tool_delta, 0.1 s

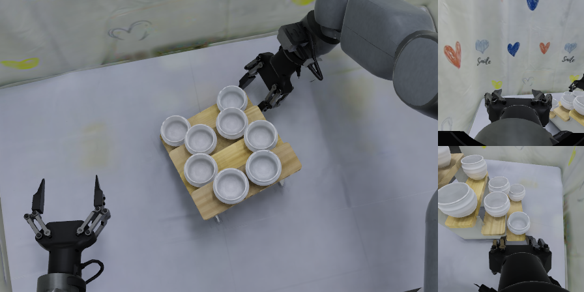R 56 1169 398, -49 82 -28, -48 1 87, 55. L -250 998 201, -6 26 96, 100 -1 7, 89. Camera 1227, 0 97 25, 100 0 0

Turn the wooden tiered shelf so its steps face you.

R502508501500500498459
